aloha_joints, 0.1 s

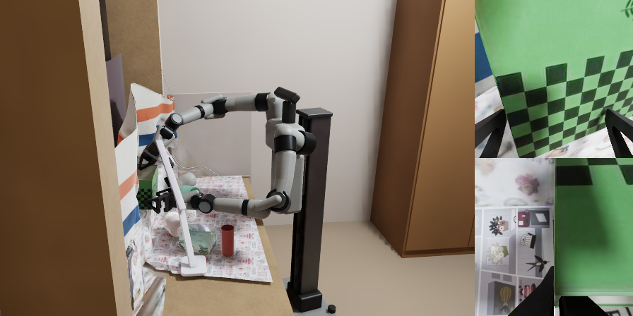R joints -77 36 -63 -80 -54 -27 -60, 661 -152 264, 59 -18 -79, 29 96 0, 3. L joints -21 29 -37 -99 33 1 -3, 638 0 181, 77 -63 -5, -64 -77 -3, 89. Torso joints 560. Base. Camera 835 1591 930, -32 -88 -34, -94 34 0
[-0.374, 0.513, -0.642, -1.725, 0.568, 0.015, -0.056, 0.99, -1.337, 0.625, -1.094, -1.395, -0.946, -0.463, -1.044, 0.03, 0.560, 0.000, 0.000, 0.000]

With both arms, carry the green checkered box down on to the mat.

[-0.374, 0.498, -0.653, -1.728, 0.557, 0.025, -0.025, 1.00, -1.337, 0.625, -1.093, -1.395, -0.948, -0.464, -1.043, 0.00, 0.560, 0.000, 0.000, 0.000]
